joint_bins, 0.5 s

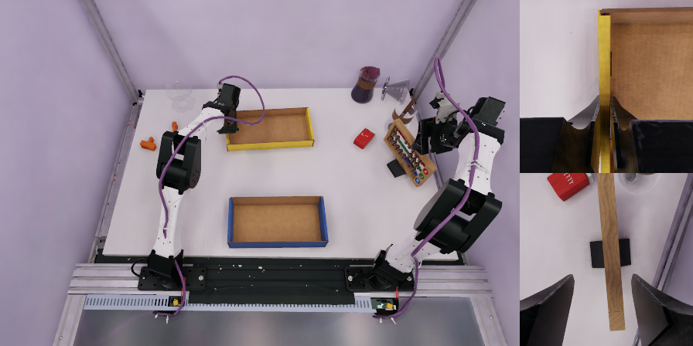R joints -33 91 81 -45 -32 -38, 365 -453 185, 68 20 -70, 27 -96 -1, 58. L joints -18 135 111 -33 -15 -17, 541 171 23, 58 8 -81, 7 -100 -4, 8. Camera -179 25 966, 49 2 -87, 1 -100 -2

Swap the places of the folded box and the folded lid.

127 131 130 128 127 127 177 128 127 126 130 128 128 90
